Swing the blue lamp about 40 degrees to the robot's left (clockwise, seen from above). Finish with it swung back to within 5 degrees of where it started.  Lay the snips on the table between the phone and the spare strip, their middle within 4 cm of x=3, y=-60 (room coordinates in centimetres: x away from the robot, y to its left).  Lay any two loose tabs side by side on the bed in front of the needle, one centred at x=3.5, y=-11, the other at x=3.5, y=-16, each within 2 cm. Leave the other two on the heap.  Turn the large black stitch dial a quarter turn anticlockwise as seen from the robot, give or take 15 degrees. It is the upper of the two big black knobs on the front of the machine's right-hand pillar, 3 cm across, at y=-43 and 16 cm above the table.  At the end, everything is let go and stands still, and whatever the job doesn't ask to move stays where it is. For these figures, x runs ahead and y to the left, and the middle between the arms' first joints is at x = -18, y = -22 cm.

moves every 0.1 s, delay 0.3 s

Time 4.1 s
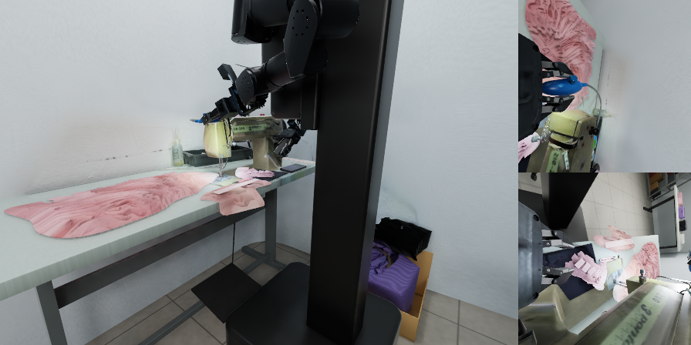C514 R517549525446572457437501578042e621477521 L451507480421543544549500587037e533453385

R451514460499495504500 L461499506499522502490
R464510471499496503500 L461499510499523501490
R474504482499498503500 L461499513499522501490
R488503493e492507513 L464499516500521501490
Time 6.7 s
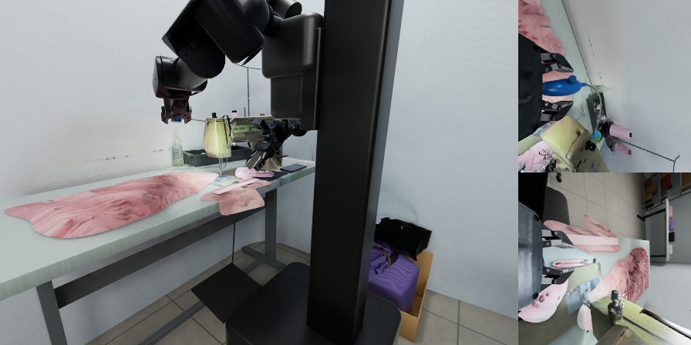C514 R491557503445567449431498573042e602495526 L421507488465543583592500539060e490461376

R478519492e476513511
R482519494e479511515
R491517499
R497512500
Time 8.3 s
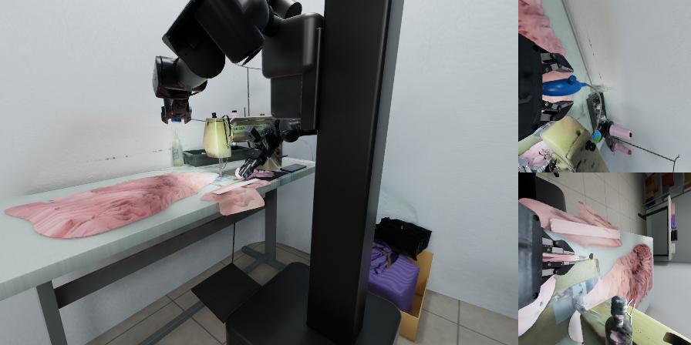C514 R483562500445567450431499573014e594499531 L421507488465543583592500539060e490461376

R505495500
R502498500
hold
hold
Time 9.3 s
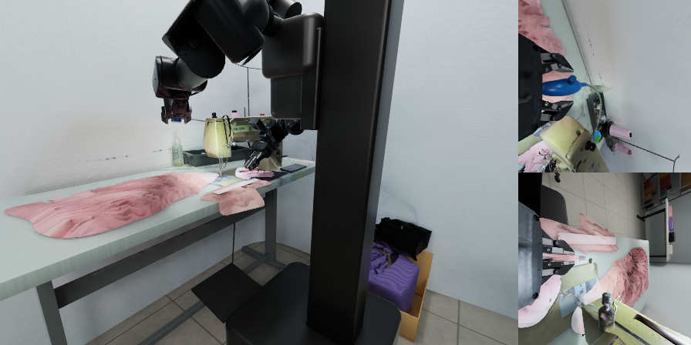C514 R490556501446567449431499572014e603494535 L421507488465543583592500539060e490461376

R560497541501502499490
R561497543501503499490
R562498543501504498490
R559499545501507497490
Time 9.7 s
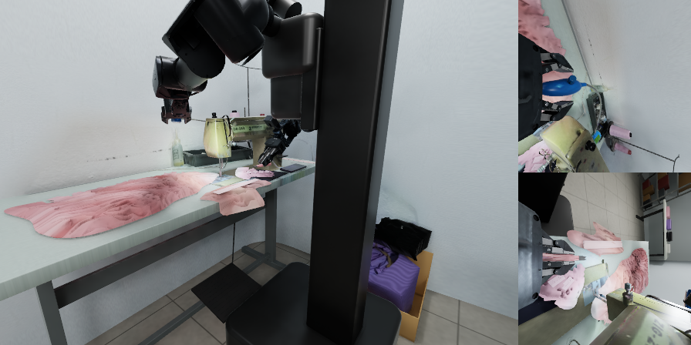C514 R508553516443565450433498574014e617482543 L421507488465543583592500539060e490461376

R558501546501509497490
R555502549501512498490
R553503552500515497490
R551504554500518497490
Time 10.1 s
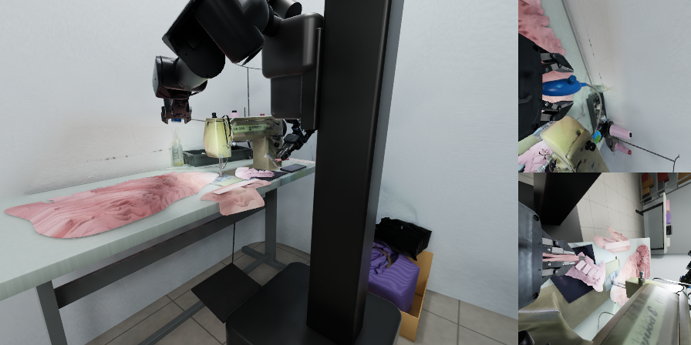C514 R529551534438565456441498581014e630463549 L421507488465543583592500539060e490461376

R548503556501519498490
R542505557501520498490
R536507557501519499490
R516512558500518499490
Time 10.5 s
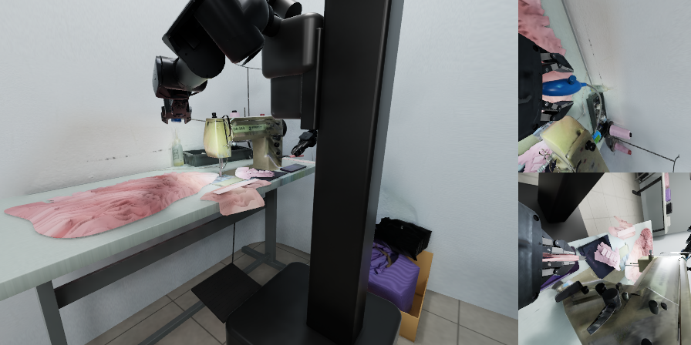C514 R547551556430566471461499592014e635453547 L421507488465543583592500539060e490461376

R499517561500517499490
R479518562502516501490
R472522561502515501490
R475521543501510502490
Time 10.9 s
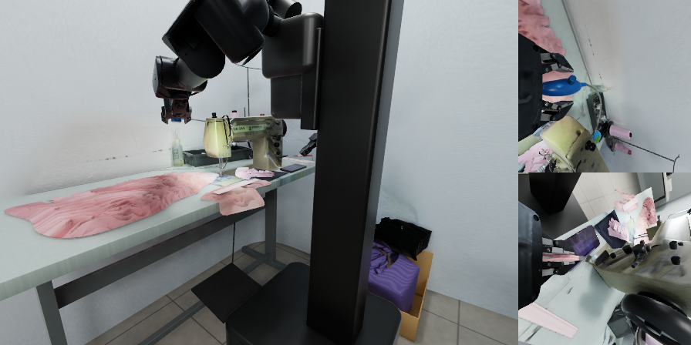C514 R555556579427567490487500599014e634456545 L421507488465543583592500539060e490461376

R483520526501506502490
R492517511
R496512504
R498506501500500500523
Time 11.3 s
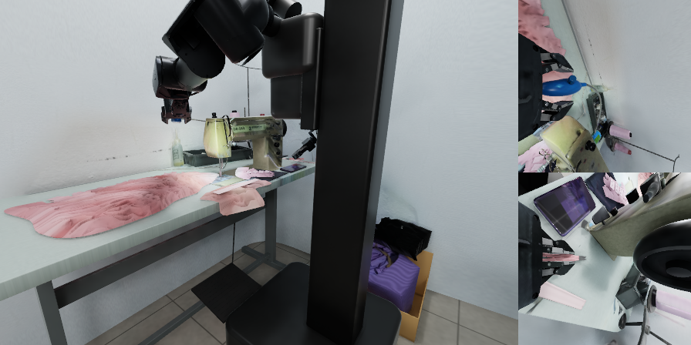C514 R547565596426567502502499600014e629467548 L421507488465543583592500539060e490461376

R499502500500500500523
R500500500500500500519
R500500500500500500505
hold
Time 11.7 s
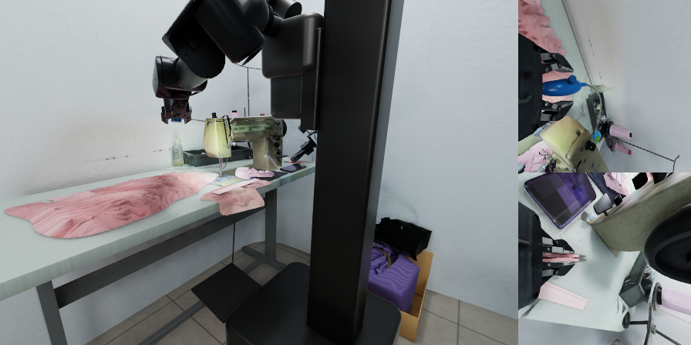C514 R547568597426567503503499600031e626471549 L421507488465543583592500539060e490461376

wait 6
R500495501
R499490501
R501481493
R504474486500500499500
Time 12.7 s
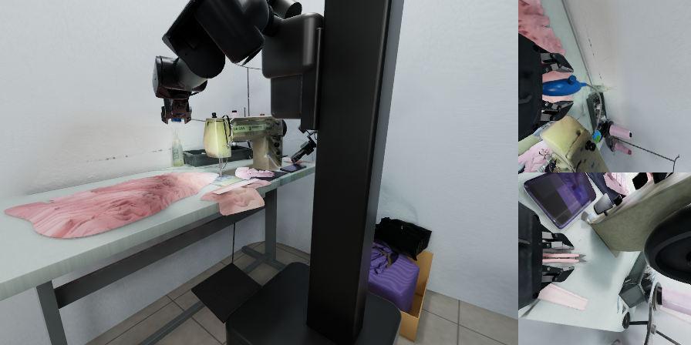C514 R546567597426567503503499600035e627470548 L421507488465543583592500539060e490461376

R511477463499501496507
R516482443498503494507
R512487431497503496508
R505489433498502497505
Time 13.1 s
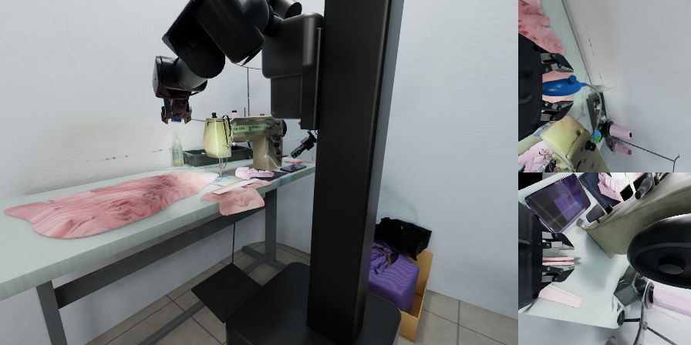C514 R547558592427568504504498600037e631463544 L421507488465543583592500539060e490461376

R488494437498502500500
R475497440498502504500
R462501444499501507500
R454503446499500508500
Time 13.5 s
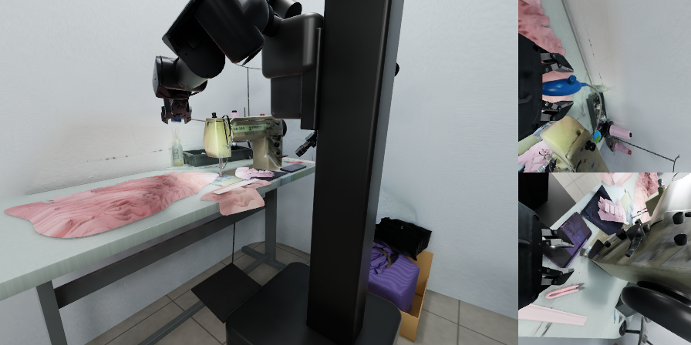C514 R548554567430571506507499600045e636454531 L421507488465543583592500539060e490461376

R448503448499500509500
R448503449499500509500
R451503452499500509500
R453503454500501509500
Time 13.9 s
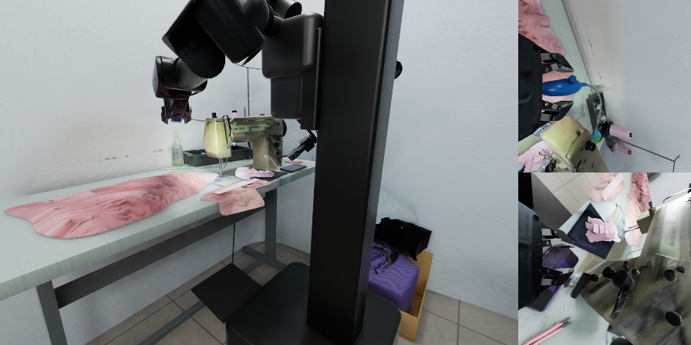C514 R532555545424564506507499600045e632460522 L421507488465543583592500539060e490461376

R466502466500501506500
R477501477499500504500
R490500491e496507503
R496500496e500503505
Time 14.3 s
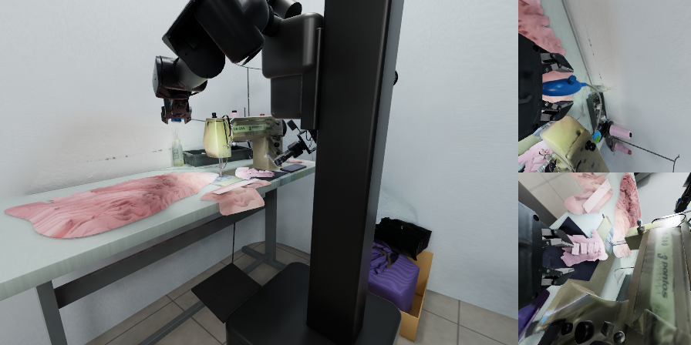C514 R516557527417556506508500600045e626469515 L421507488465543583592500539060e490461376

hold
hold
hold
hold
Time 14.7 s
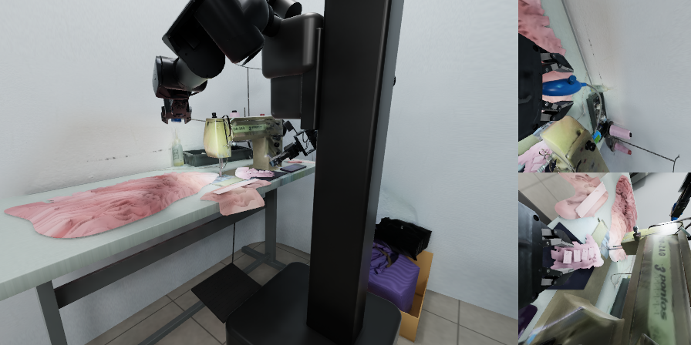C514 R513557525416554506508500600045e624472514 L421507488465543583592500539060e490461376

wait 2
R492506501500504500500
R483512501500507500500
R481513500500506500500
R485513501500505501500e488517506
R492511501e495512514
R497508499
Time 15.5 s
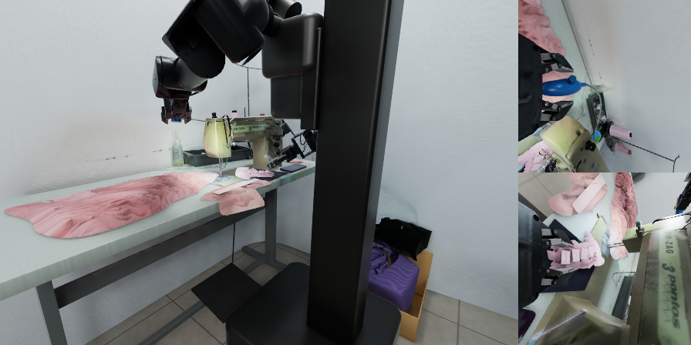C514 R509561525417555512514500599045e621475513 L421507488465543583592500539060e490461376

R499503500500499500495
R500501500500500500495
R500500500500500500495
R500500500500500500495
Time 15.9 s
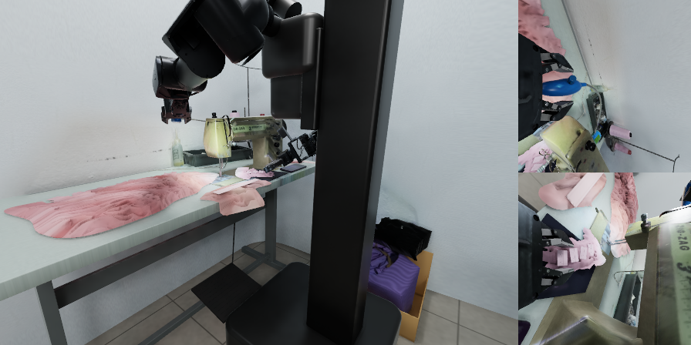C514 R507564525417554514517500599044e619479514 L421507488465543583592500539060e490461376

R500500500500500500495
R500500500500500500495
R500500500500500500495
R500500500500500500495
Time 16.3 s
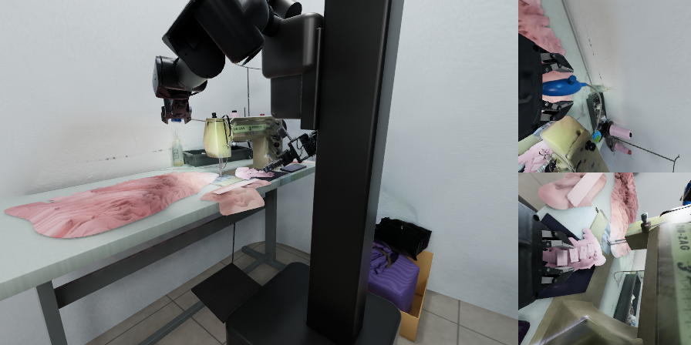C514 R507564525417554514517500599038e619479515 L421507488465543583592500539060e490461376

R500500500500500500495
R500500500500500500495
R500500500500500500495
R500500500500500500495
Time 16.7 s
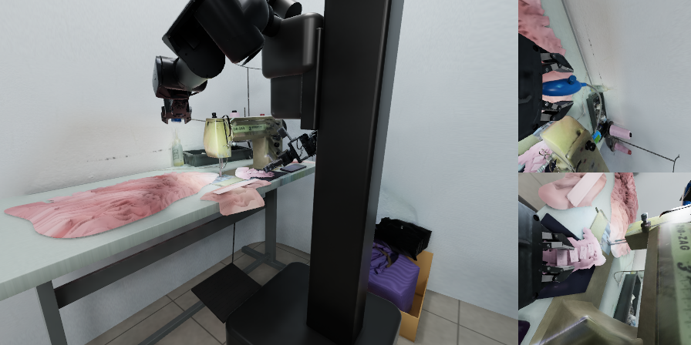C514 R507564525417554514517500599033e619479515 L421507488465543583592500539060e490461376

R500500500500500500508
R500497500
R500493500
R500485500e508494508
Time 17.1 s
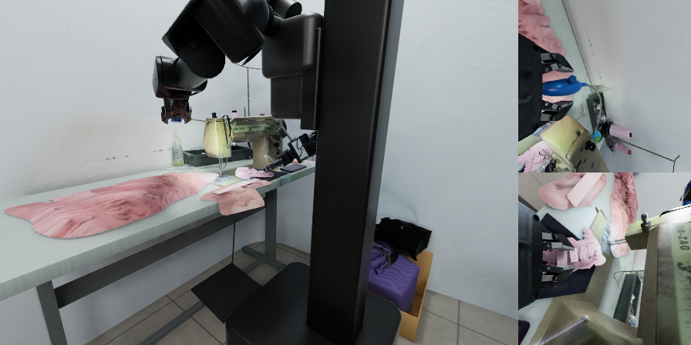C514 R507564525417554514517500599033e619479515 L421507488465543583592500539060e490461376

R500480500e510492510
R500486498
R500495498
hold
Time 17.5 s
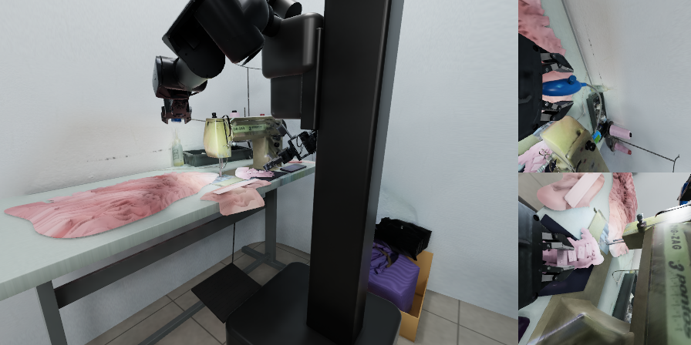C514 R507559526417554514517500599033e620477516 L421507488465543583592500539060e490461376

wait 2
R495500496500498500500
R489500492500496500500
R475498484500491500500
R464497477500487501500
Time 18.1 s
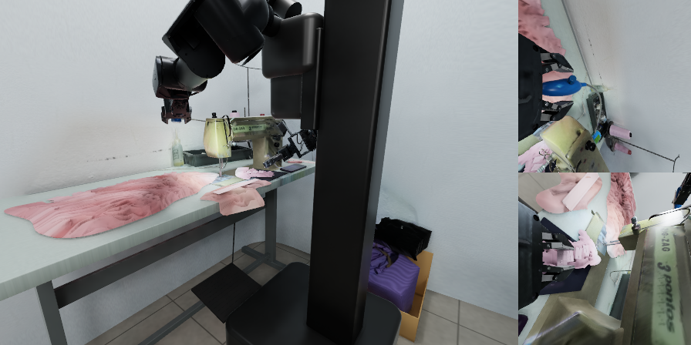C514 R507558525417555513516500599033e620478517 L421507488465543583592500539060e490461376

R455495474500485502500
R453496473500484501500
R452496473500484502500e467530516
R451495473500485502500e463530518
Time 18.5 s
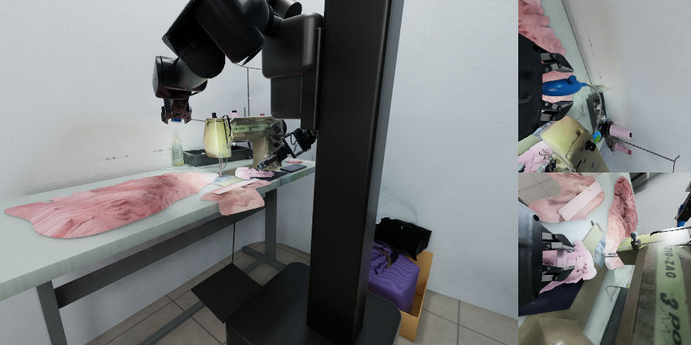C514 R496559515417556499499501600033e615484519 L421507488465543583592500539060e490461376

R455498476501486502500
R456498478501487503500
R468507488501492501500
R476513497501497501500
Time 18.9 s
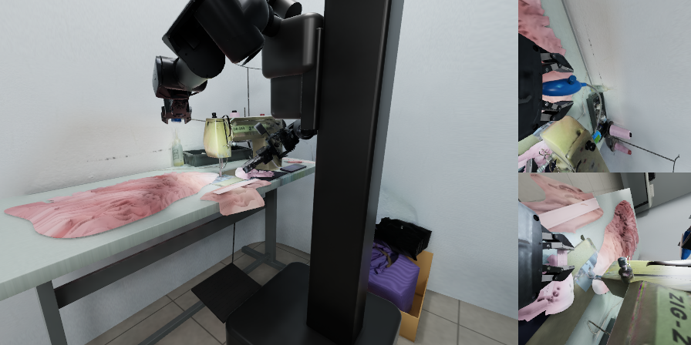C514 R479559503419555480477501597033e602494524 L421507488465543583592500539060e490461376

R483518500e479510513
R485518500e480509515
R490512502
R496508502
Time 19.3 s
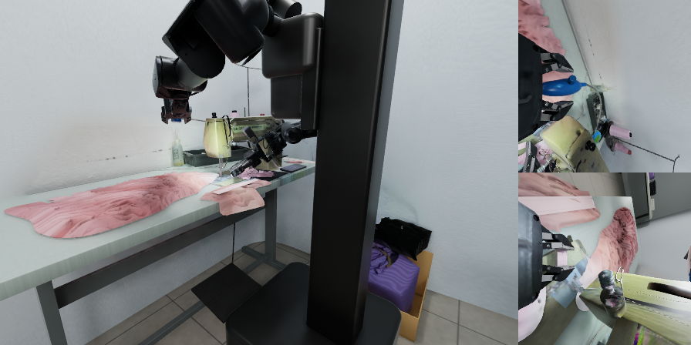C514 R470564499420555475471501596033e592500526 L421507488465543583592500539060e490461376

R498503499499500501514
R498501499499500500511e497501505
R498499500500500500508e498501505
R499499501
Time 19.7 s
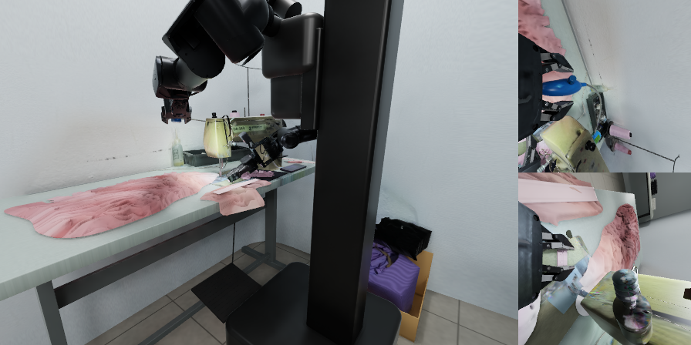C514 R468568500420554474470501595036e588501529 L421507488465543583592500539060e490461376

hold
hold
hold
hold
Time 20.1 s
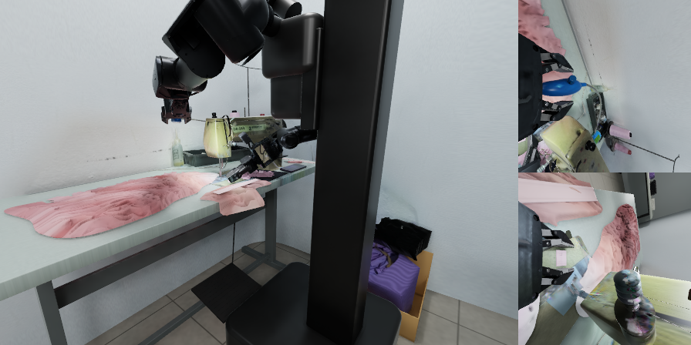C514 R467568500420554474470501595043e589501530 L421507488465543583592500539060e490461376

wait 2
R504486501
R508473501
R521470504500502500500
R532475509500504500500
R544488520499508499500
R548498528499511499500
R552505531500512498500
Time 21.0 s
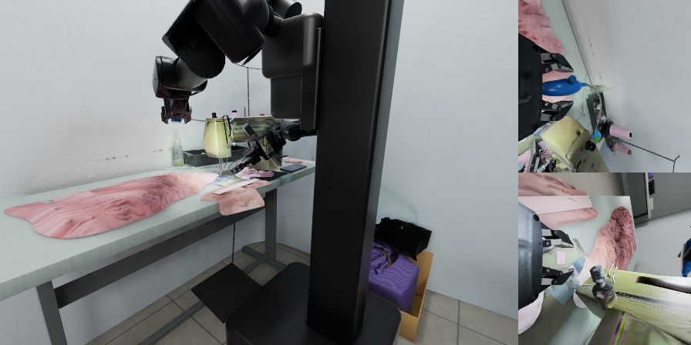C514 R474557502419554477473500596043e597497531 L421507488465543583592500539060e490461376

R552505530500512499500
R550504529499511499500
R549505527499511498500
R535503520500508498500
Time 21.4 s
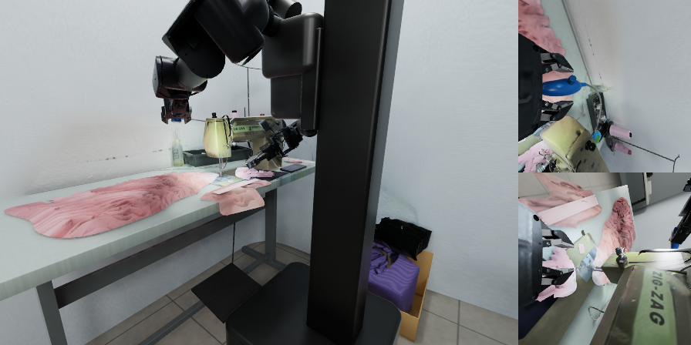C514 R491556515416553491489500599043e612488533 L421507488465543583592500539060e490461376

R524504511500505498500
R511501506
R505501502
hold
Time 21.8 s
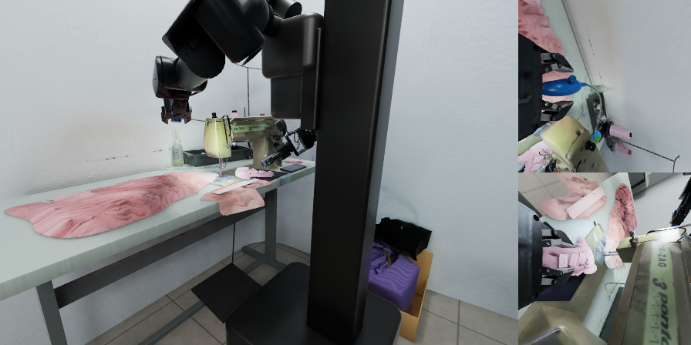C514 R505556524416554500501500600043e621479534 L421507488465543583592500539060e490461376

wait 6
R492506500
R483512501
R482513501
R485512501
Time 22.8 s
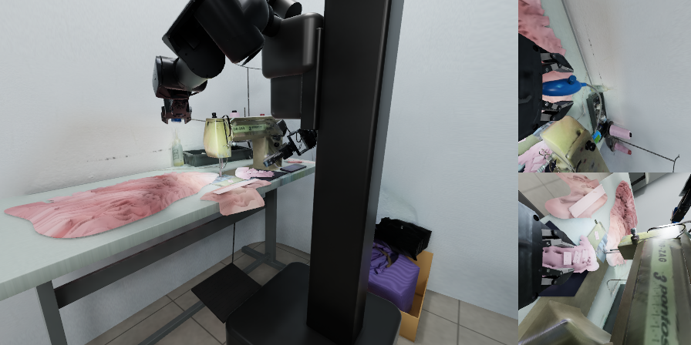C514 R506558524416555501502500600043e621479534 L421507488465543583592500539060e490461376

R492511499
R496508499
R498504498500499500495
R498501498500499500495
